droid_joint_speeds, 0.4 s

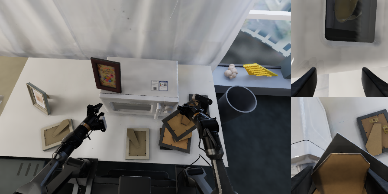R joints 8 65 -61 -4 55 31, 294 -254 279, 59 3 -80, -26 -94 -23, 67. L joints -5 57 -19 53 -9 31, 286 216 197, 85 -28 -44, -47 -5 -88, 58. Camera 4 -38 992, 43 1 -90, 7 -100 2

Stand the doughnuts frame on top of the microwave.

[0.51, 0.28, -0.44, 0.34, 0.00, -1.02, 0.73, -0.35, 0.09, -0.07, 0.26, -0.62, 0.80, 0.41]
